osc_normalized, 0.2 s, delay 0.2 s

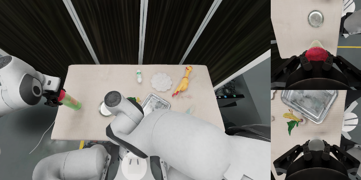R 265 101 121, 5 0 -100, -100 0 -5, 47. L 310 434 248, 1 -2 -100, -100 -3 -1, 66. Camera 103 6 882, 40 2 -92, 5 -100 0

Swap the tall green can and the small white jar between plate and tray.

[0.112, 0.203, -0.077, 0.007, -0.004, -0.003, 0.81, -0.001, -0.003, -0.002, -0.006, 0.005, 0.005, 0.39]
